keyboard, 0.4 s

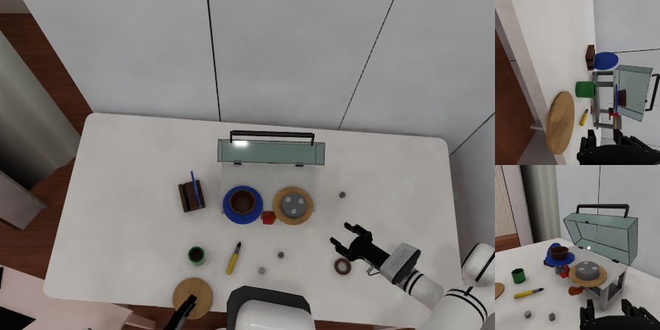R 258 1133 285, -64 43 64, 71 0 71, 50. L -140 1204 118, 53 31 79, 16 -95 27, 35. Camera 1284, 1 92 39, 100 -1 0

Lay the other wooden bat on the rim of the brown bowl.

L> a33 f54 s45 k5 q6 j4
